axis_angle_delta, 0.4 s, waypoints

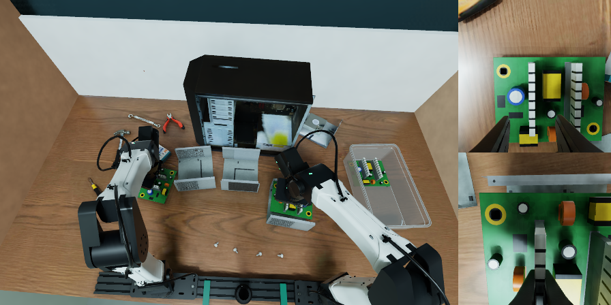R 277 -125 131, 21 -1 -98, -14 -99 -2, 6. L 318 358 106, 6 34 -94, 98 -19 0, 32. Camera 6 48 870, 50 3 -87, 6 -100 0

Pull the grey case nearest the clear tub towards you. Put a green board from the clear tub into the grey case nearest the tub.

right position: -0.1 0.1 -3.6; rotation: 0.40 0.82 0.41 1.2; gripper: 0.0
left gripper: 3.2
